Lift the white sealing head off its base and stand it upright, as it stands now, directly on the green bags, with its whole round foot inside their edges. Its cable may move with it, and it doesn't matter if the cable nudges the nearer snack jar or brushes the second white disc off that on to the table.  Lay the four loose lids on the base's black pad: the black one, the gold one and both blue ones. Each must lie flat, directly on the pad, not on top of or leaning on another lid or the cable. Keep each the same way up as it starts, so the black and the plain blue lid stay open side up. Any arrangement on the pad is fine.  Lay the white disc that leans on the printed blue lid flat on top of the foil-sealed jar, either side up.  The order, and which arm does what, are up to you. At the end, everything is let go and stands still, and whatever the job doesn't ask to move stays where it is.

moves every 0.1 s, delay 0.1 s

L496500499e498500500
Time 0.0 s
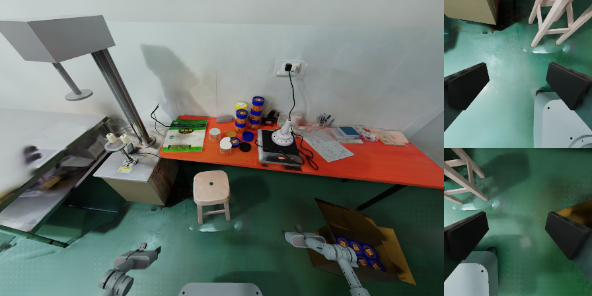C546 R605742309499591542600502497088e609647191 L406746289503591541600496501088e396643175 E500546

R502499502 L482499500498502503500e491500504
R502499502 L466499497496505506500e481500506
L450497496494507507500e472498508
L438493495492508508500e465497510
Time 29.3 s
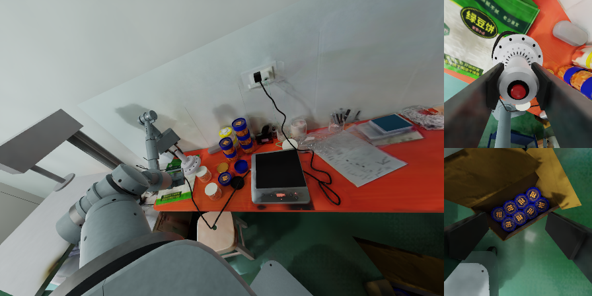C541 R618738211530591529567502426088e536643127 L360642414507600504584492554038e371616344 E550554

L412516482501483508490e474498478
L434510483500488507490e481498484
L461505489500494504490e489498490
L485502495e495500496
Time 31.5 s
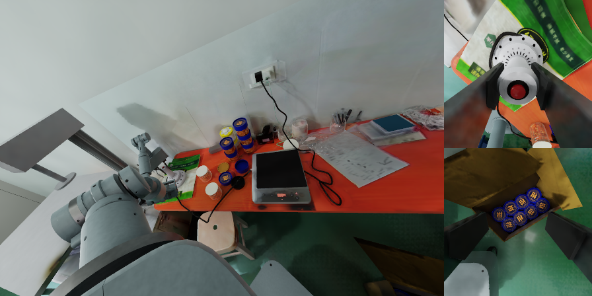C541 R618738211530591529567502426088e536643127 L326663408495600506570499571041e363620331 E550554

L500500500500499500526
L500500500500500500505
hold
hold
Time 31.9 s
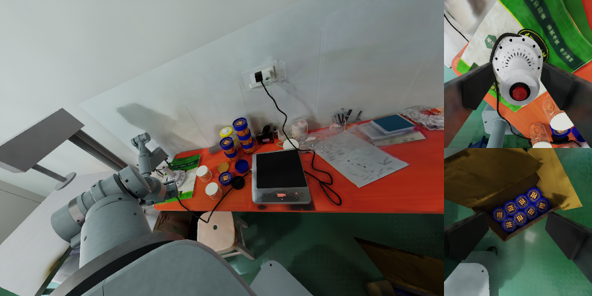C541 R618738211530591529567502426088e536643127 L326663408494600506570500571070e362619331 E550554

hold
L501484500
L500467500
L499461502
L500461502
L518465501501500500460
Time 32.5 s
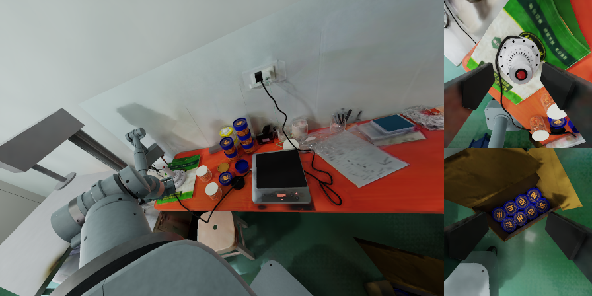C541 R618738211530591529567502426088e536643127 L325651407494600505570501571070e361616334 E550554

L535470500501500500460
L541473500500500500474
L542473500500500500493
L542472501
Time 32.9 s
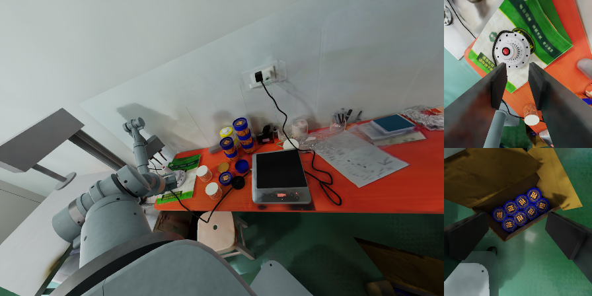C541 R618738211530591529567502426088e536643127 L339638407493600505570501572031e364615339 E550554

L542472501
L524484501
L507496501
hold
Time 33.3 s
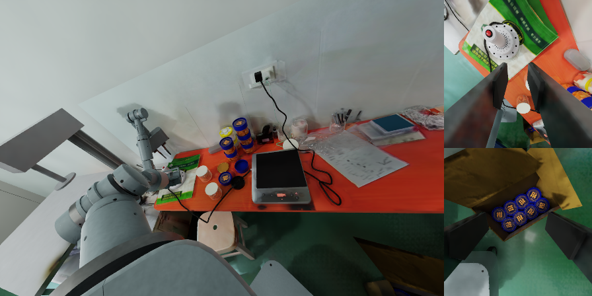C541 R618738211530591529567502426088e536643127 L352629408494600506570500571029e368614344 E550554

hold
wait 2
L504505501500501500500e502502499
L515518503498503501500e508508496
L531536505496506502500e516516493
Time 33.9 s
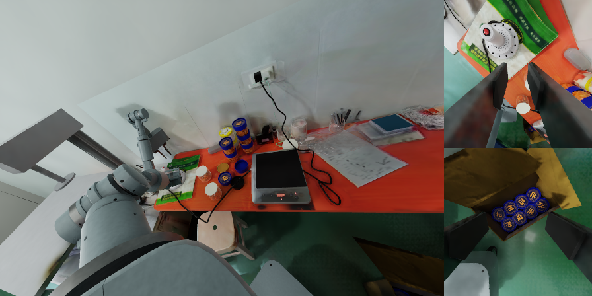C541 R618738211530591529567502426088e536643127 L353631408494600506571500571029e370615343 E550554

L549551506494510502500e525522490
L566562504494513501500e533526488
L583567501495516500500e539528485
L598567496495519499500e544528483
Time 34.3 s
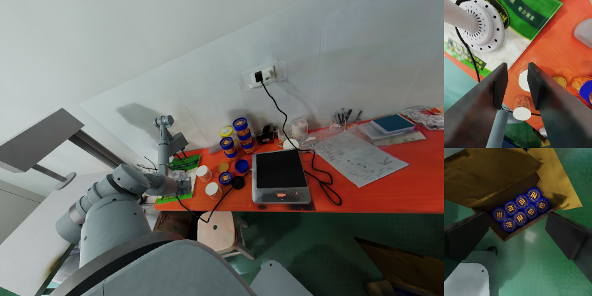C541 R618738211530591529567502426088e536643127 L375653410491600500581507558029e380624339 E550554

L608562490496520498500e547525483
L613552484498520496500e547522482
L610541479500519495500e544518482
L598530478501516494500e539514483
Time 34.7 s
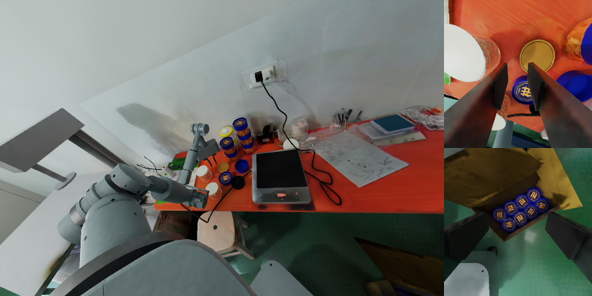C541 R618738211530591529567502426088e536643127 L420677405494600498594506533029e398634332 E550554

L577519480501512495500e531509487
L547509487500508497500e519504493
L518503495500503499500e507501498
L504501499
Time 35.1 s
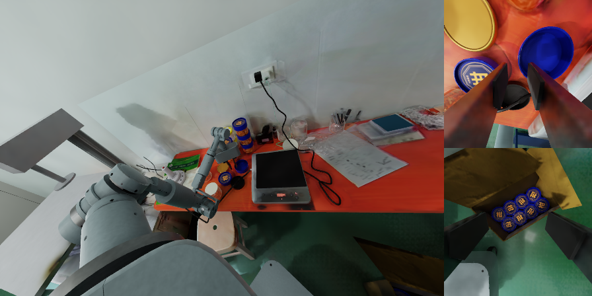C541 R618738211530591529567502426088e536643127 L447685398500600499598500518029e409638327 E550554

hold
hold
hold
L498503505
L496507509
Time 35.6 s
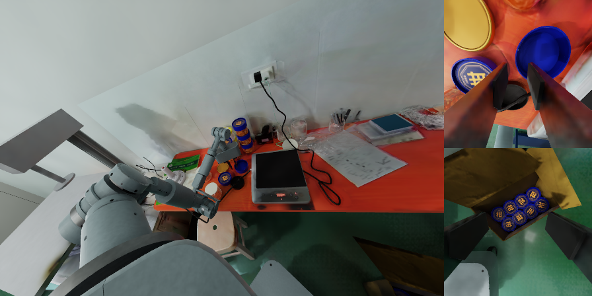C541 R618738211530591529567502426088e536643127 L447685398500600499598500518029e409638327 E550554

L496509510
L498505506
L499507502
L500512501
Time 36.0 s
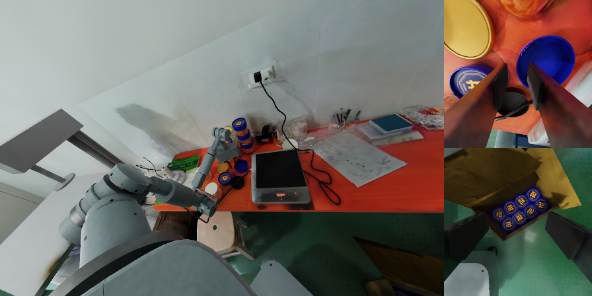C541 R618738211530591529567502426088e536643127 L446688401500600500598500519029e409637328 E550554

L499515500
L499514499
L499514499
L500508500499501499495
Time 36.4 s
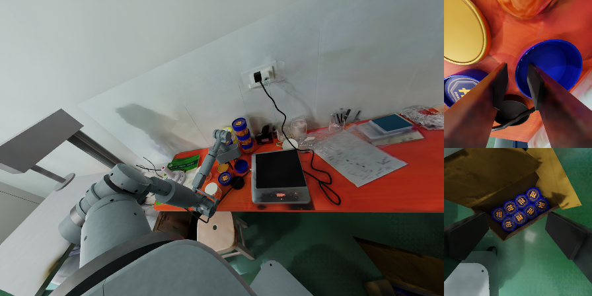C541 R618738211530591529567502426088e536643127 L446692403501600500598499519029e408637327 E550554

L500502499499501500495
L500500500500500500491
L500500500500500500491
L500500500500500500491
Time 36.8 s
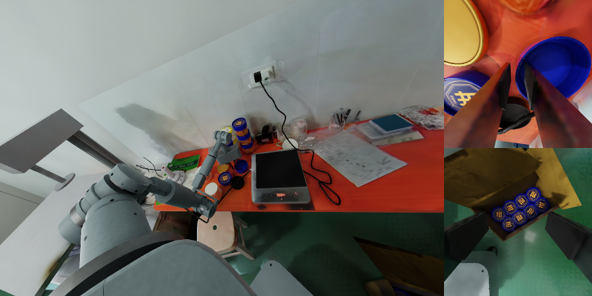C541 R618738211530591529567502426088e536643127 L446694402501600500598499518019e408637327 E550554

L501500500500500500492
L500500500500500500494
L500500500500500500495
L500500500500500500495
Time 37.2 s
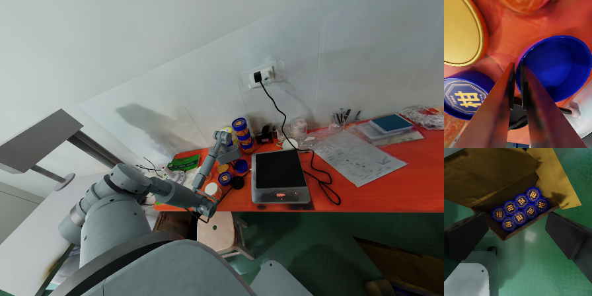C541 R618738211530591529567502426088e536643127 L446694402501600499598499518007e408637327 E550554

L500500500500500500495
hold
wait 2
L500479500500500500505
L500457500
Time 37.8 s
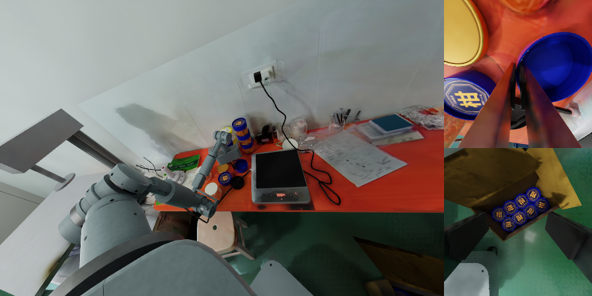C541 R618738211530591529567502426088e536643127 L446693401500600499598500518005e409637328 E550554

L520457499
L538466496
L545470494
L546470494
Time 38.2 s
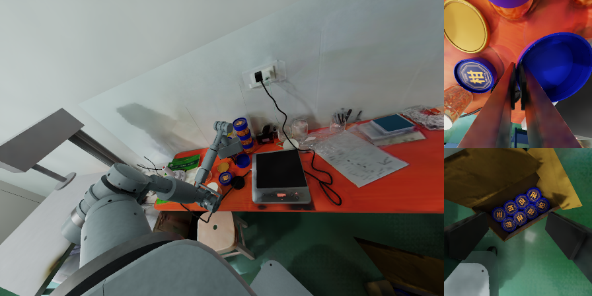C541 R618738211530591529567502426088e536643127 L455678400500600499598500518005e415635332 E550554

L528482497
L509494500
hold
hold
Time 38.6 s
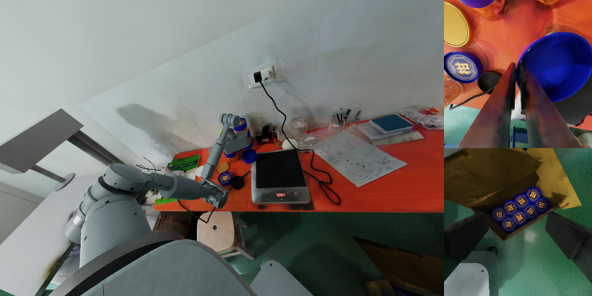C541 R618738211530591529567502426088e536643127 L466671399501600500598499517005e424633335 E550554

hold
L512504499e507500499
L543511496499499499500e526496500
L579516490498498499500e548489500
L602513484e563482500
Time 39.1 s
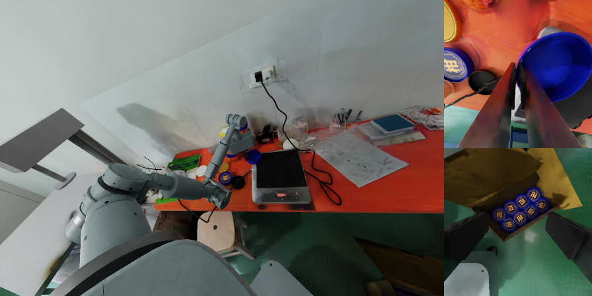C541 R618738211530591529567502426088e536643127 L476675398501600498598500520005e430632334 E550554

L607506479500502500500e566477499
L592499480502503500500e557476498
L559496486e537483498
L524497494e515492499
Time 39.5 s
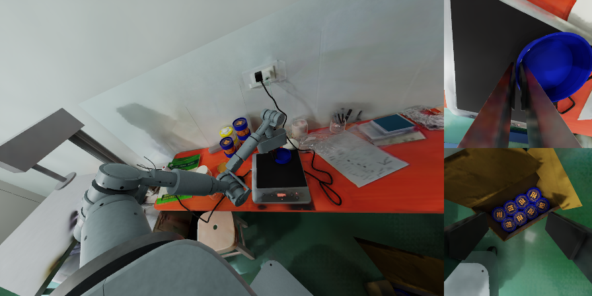C541 R618738211530591529567502425088e536643127 L515678389501600499598499518005e453624333 E550554

L505499498
hold
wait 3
L500505501
L500511501
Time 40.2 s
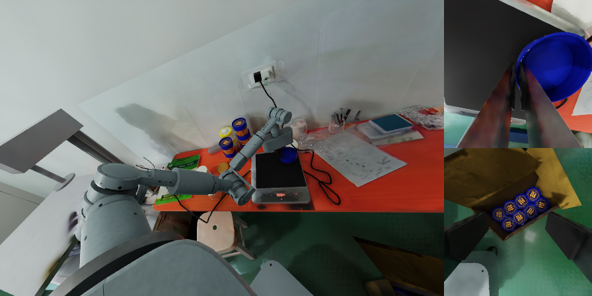C541 R618738211530591529567502426088e536643127 L520677389502600499598498518005e456622333 E550554

L500514501
L499508500500500501521
L499502500500500501521
L500500500500500500509
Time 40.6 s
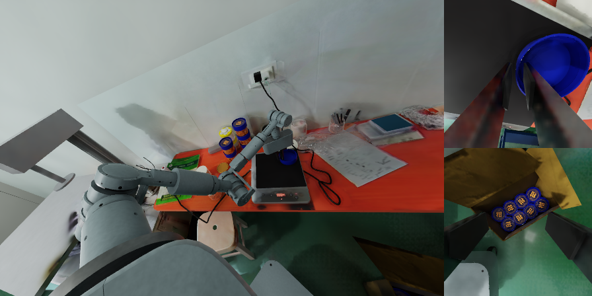C541 R618738211530591529567502426088e536643127 L519681389501600499598499518021e456623333 E550554

hold
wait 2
L500485501
L500470500
L482467503501500499540
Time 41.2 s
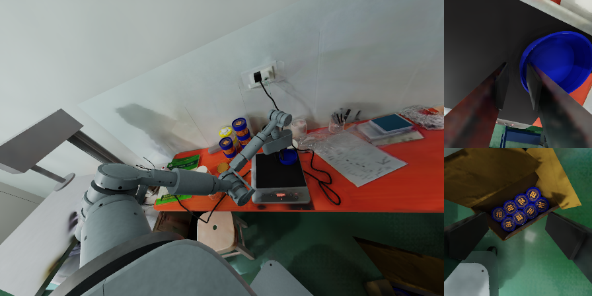C541 R618738211530591529567502426088e536643127 L518678388500600498598500518026e455623333 E550554

L464469506501500499540e478507508
L455472507500500500540e474507510
L455472507500500500524
L475483505500499500510
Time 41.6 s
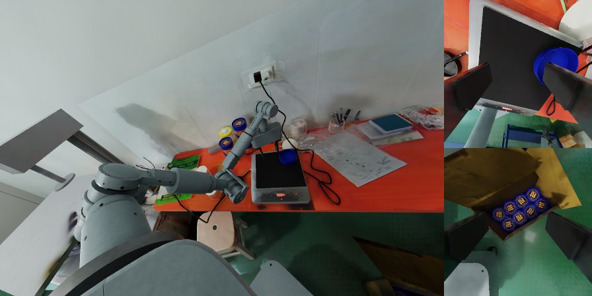C541 R618738211530591529567502426088e536643127 L505663391501600499598499518082e450624336 E550554

L493496502
hold
hold
hold
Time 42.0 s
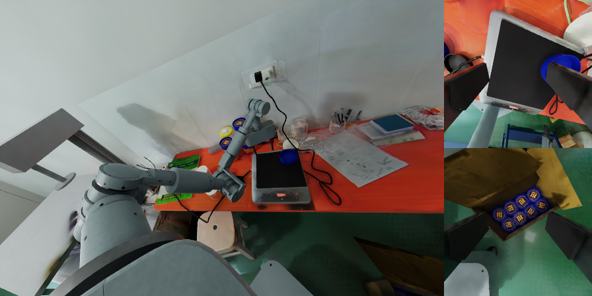C541 R618738211530591529567502426088e536643127 L500661393501600500598499519087e445625337 E550554

L486511502e489506498
L447536508496500499500e461520492
L398558513494499499500e430530484
L361561517497497500500e407531476
L349547516502498501500e402522472
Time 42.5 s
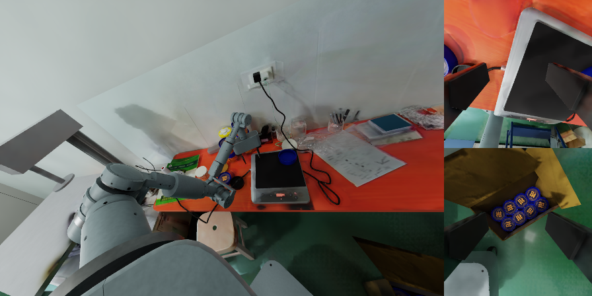C541 R618738211530591529567502426088e536643127 L472677396503600495598498518087e428632333 E550554

L365526512505499503500e415511474
L410510507504500503500e445503483
L462503502e477500494
L492500500
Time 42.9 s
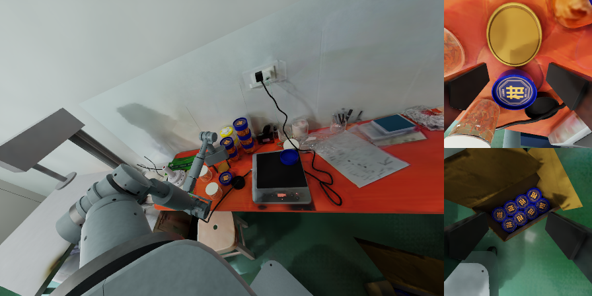C541 R618738211530591529567502426088e536643127 L426688401500600499598500519087e399638324 E550554

hold
hold
hold
hold
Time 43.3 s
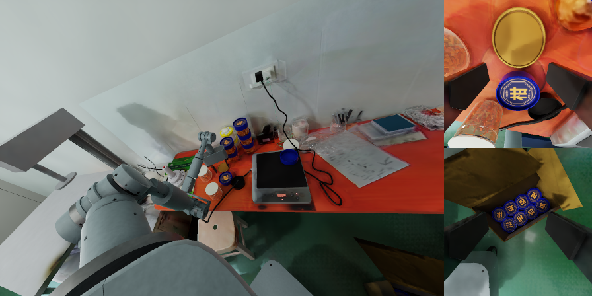C541 R618738211530591529567502426088e536643127 L425687401500600500598500518087e397637324 E550554

hold
L502506500
L503512500
L502514499
L501514499
L500514500
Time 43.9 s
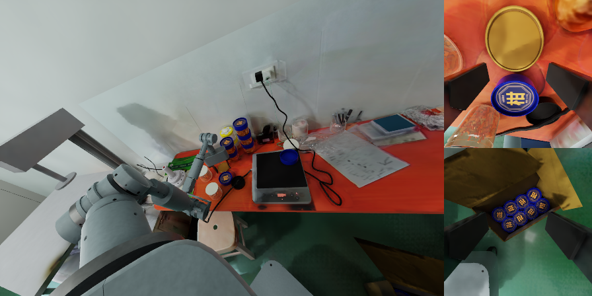C541 R618738211530591529567502426088e536643127 L427691402501600501598499518087e398638324 E550554

L501514499
L501509499
L500504502
L499502506
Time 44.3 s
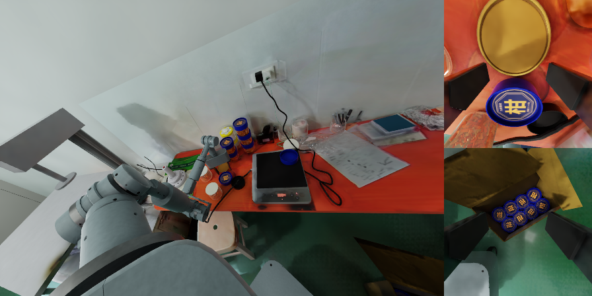C541 R618738211530591529567502426088e536643127 L427696402501600500598499519087e398638322 E550554

L499502507
L499502507
L499501508
L499501508
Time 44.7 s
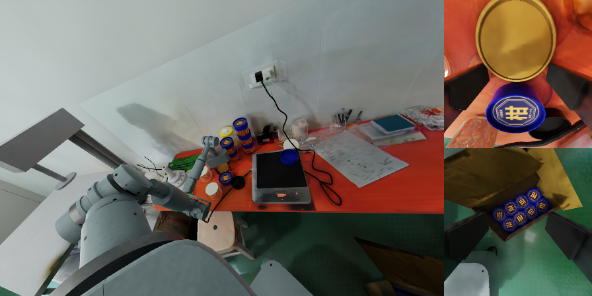C541 R618738211530591529567502426088e536643127 L426697404501600499598500518087e398638324 E550554

L500501505
hold
L501500500500500500495
L501500500500500500495
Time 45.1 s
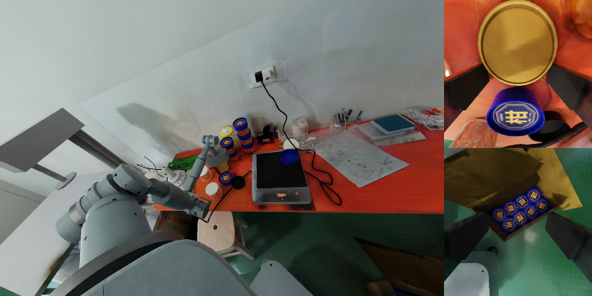C541 R618738211530591529567502426088e536643127 L426698405501600500598499518087e398637325 E550554

L500500500500500500495
L501499500500500500495
L501500500500500500495
L500479500500500500507
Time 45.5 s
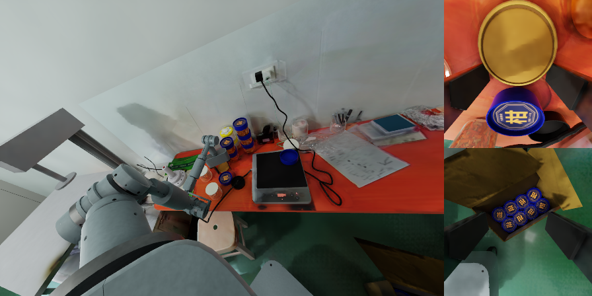C541 R618738211530591529567502426088e536643127 L426698405501600500598499518086e398637325 E550554

L500457500
L513458490
L523469476
L527474470
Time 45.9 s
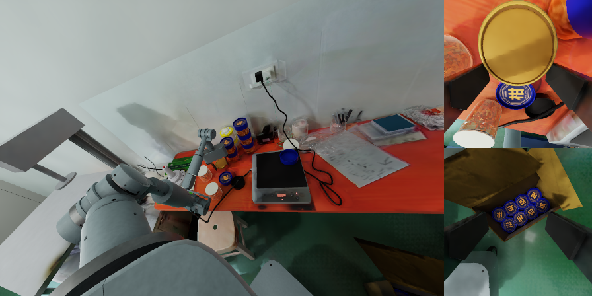C541 R618738211530591529567502426088e536643127 L428683403500600500598500519086e399636327 E550554

L527474470
L527474469
L527474470
L528474470
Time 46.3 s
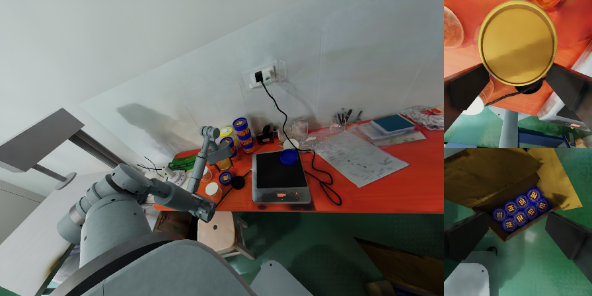C541 R618738211530591529567502426088e536643127 L438672389500600499598500519086e406639323 E550554

L528473470
L517484483
L506496496e511501497
Le506501498
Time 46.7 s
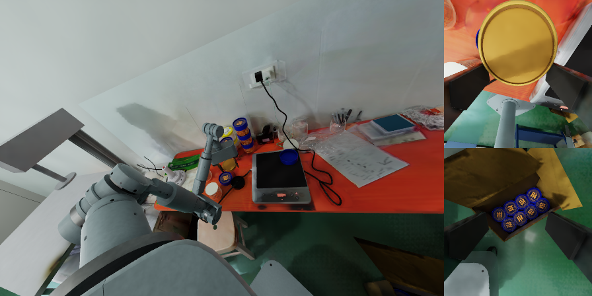C541 R618738211530591529567502426088e536643127 L447664380500600500598500518086e414640321 E550554

hold
hold
hold
L511504499499500500500e507500500
L540515495497499500500e521499500
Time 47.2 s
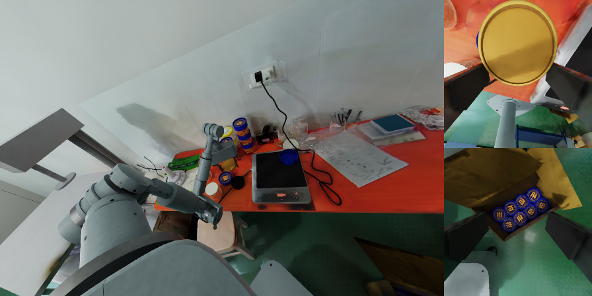C541 R618738211530591529567502426088e536643127 L447664380500600500598500518086e416640320 E550554

L578525487496499499500e538498498
L606530477496500499500e552495497
L622527466e560490495
L623520457500502501500e562486494
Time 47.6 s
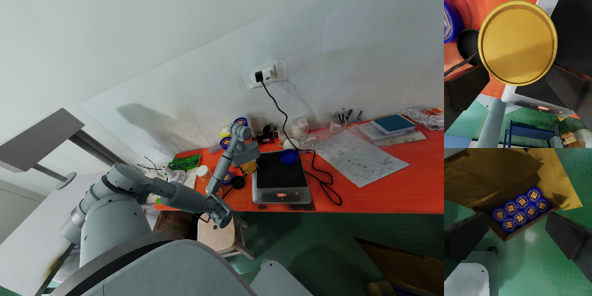C541 R618738211530591529567502426088e536643127 L482675373501600495598500521086e431638319 E550554

L611511455503503501500e557483493
L587504461505503500500e545485493
L553500474503502500500e528489495
L520499489e512495498
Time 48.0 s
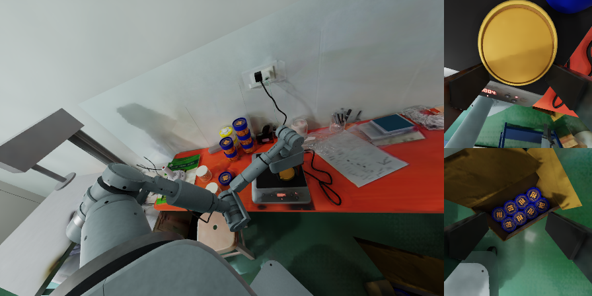C541 R618738211530591529567502425088e536643127 L523680356500600498598500518086e451633317 E550554

L504499498
hold
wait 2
L500506501
L500512501
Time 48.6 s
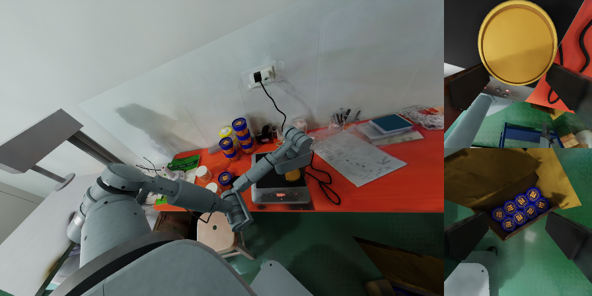C541 R618738211530591529567502426088e536643127 L526680354501600499598500518086e454632316 E550554

L499514500
L499508500e490501510
L499503500500500500514e492500511
L499500502
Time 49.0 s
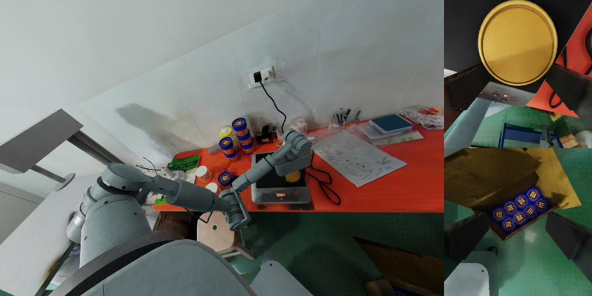C541 R618738211530591529567502426088e536643127 L526684354501600498598500518086e452632318 E550554

hold
hold
hold
L500481495
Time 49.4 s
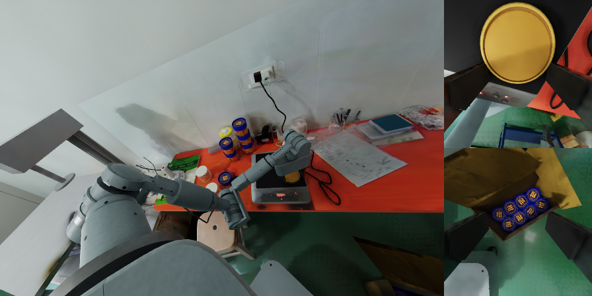C541 R618738211530591529567502426088e536643127 L526684354501600498598500518087e452632319 E550554

L502461490
L484460500
L466467508e481503515
L459470513e475504518
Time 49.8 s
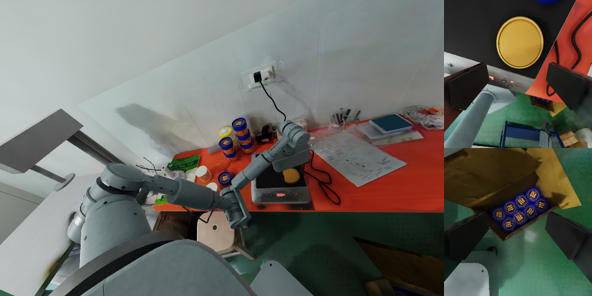C541 R618738211530591529567502426088e536643127 L522670353501600499598499518087e453631320 E550554

L456471512
L475483507
L494496503
hold
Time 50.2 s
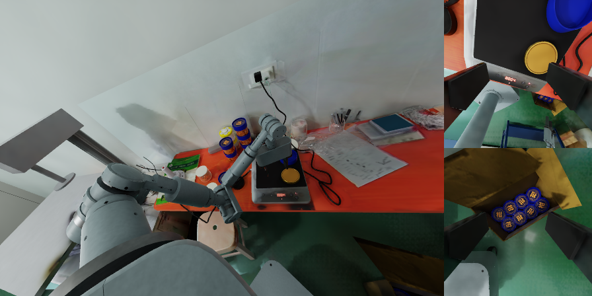C541 R618738211530591529567502426088e536643127 L508661357501600499598499518087e445633325 E550554

hold
hold
L498502500e498501499
L492506502499502500500e493503499
L483511504498505500500e485506499
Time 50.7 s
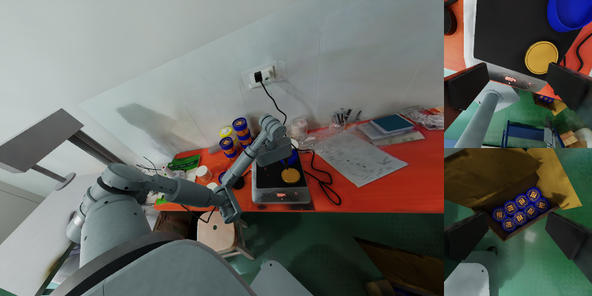C541 R618738211530591529567502426088e536643127 L508661357501600499599499517087e444633324 E550554

L474516506497507500500e477508499
L466520508496509500500e470509499
L459523509496511500500e464510498
L453524510496512499500e459510497
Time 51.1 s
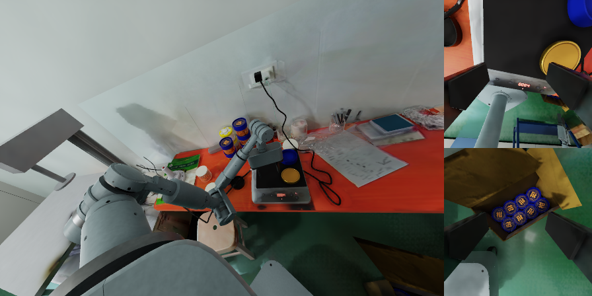C541 R618738211530591529567502426088e536643127 L496668360501600494600499504087e434636324 E550554

L447523512497513499500e455509496
L442521513498514499500e452507495
L439518512498515499500e449504495
L438514513499516498500e448501495
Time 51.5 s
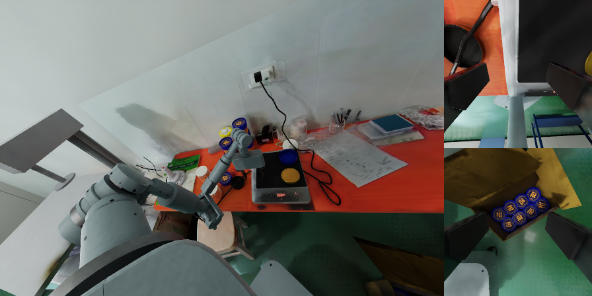C541 R618738211530591529567502426088e536643127 L475677365502599490598496482087e416640322 E550554

L438510514501517498500e448499494
L438506513502517499500e449496493
L441501512502517499500e451493494
L445497512503517499500e454490495
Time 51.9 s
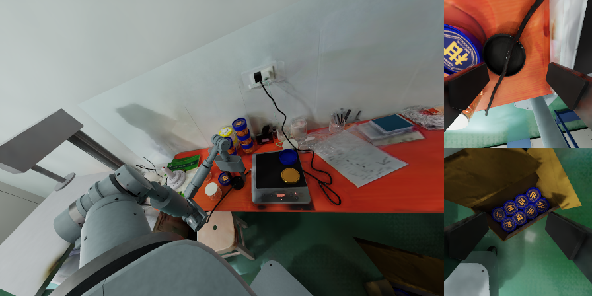C541 R618738211530591529567502426088e536643127 L450681371503600491590494457087e395639320 E550554

L449494512504517500500e457489495
L454492511504517501500e462488496
L460491510504515501500e467488497
L467490509503513500500e472489497
